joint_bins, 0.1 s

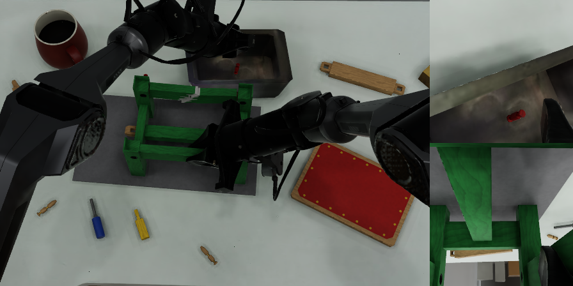R joints 30 143 -77 91 34 44, 335 60 89, 5 70 -71, -100 6 0, 14. L joints -21 159 -124 -39 31 20, 544 -1 92, 38 -54 -75, -31 -84 45, 22. Camera -23 23 955, 40 1 -92, 2 -100 0

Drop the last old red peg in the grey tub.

128 128 128 128 128 128 0 132 118 133 141 143 115 60
